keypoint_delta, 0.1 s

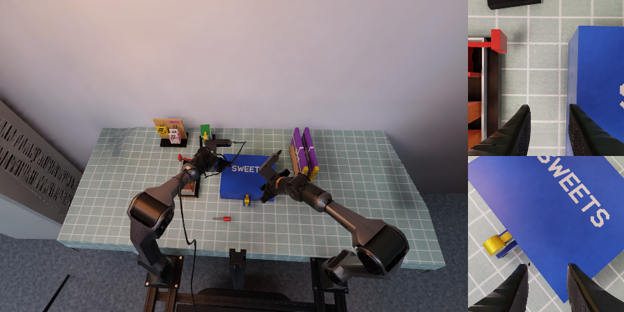R 97 895 396, -33 86 39, 66 -8 74, 28. L -100 933 500, 2 93 37, 100 -1 -3, 27. Camera 1053, -2 86 50, 100 2 0

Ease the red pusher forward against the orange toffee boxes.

R475516490502508475499508490 L474500532495504490504503489
